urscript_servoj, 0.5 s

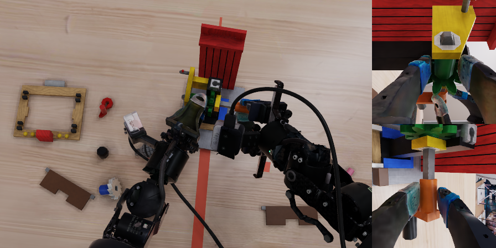R joints 24 36 -55 85 -18 15 -17, 355 -62 126, 66 42 -63, 71 -6 70, 16. L joints -6 6 9 47 -82 -38 8, 364 10 122, 92 -38 1, -1 0 100, 26. Camera 45 9 909, 33 3 -94, 9 -100 0
servoj([0.4230, 0.6334, -0.9637, 1.4827, -0.3089, 0.2615, -0.3013]) # right
rq_move(211) # right
servoj([-0.1085, 0.1094, 0.1533, 0.8177, -1.4367, -0.6695, 0.1449]) # left
rq_move(183) # left

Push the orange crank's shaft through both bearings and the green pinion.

servoj([0.4288, 0.6207, -0.9670, 1.4808, -0.3163, 0.2668, -0.3184]) # right
rq_move(255) # right
servoj([0.0185, 0.0824, 0.1526, 0.9491, -1.4490, -0.6710, 0.1576]) # left
rq_move(184) # left
